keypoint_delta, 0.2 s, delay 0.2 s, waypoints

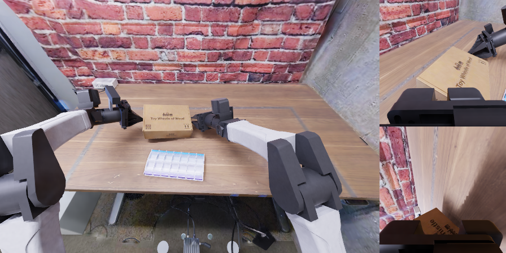R 5 481 501, -41 52 75, 13 85 -52, 17. L -224 447 467, 76 33 55, 59 1 -81, 0. Camera 544, -1 73 69, 100 2 0

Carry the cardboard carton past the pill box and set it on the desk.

R482492501488474505488486507 L508530497511493484513495486
